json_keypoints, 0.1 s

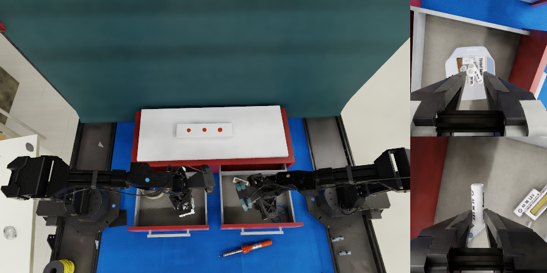R -12 -142 87, -14 30 -94, 97 25 -7, 13. L 7 89 153, 0 -22 -98, -98 -21 4, 20. Camera -158 30 1012, 41 0 -91, -2 -100 0
{"right": {"points": [4.9, -177.4, 200.7, -27.9, -145.7, 88.5, 3.7, -137.5, 86.3]}, "left": {"points": [6.5, 115.8, 270.0, -12.4, 85.1, 153.8, 26.6, 93.3, 152.1]}}

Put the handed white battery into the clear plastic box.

{"right": {"points": [4.2, -170.2, 228.6, -21.3, -117.8, 122.8, 4.4, -112.7, 122.4]}, "left": {"points": [3.4, 114.8, 283.7, -14.8, 62.7, 175.5, 23.4, 68.2, 173.3]}}
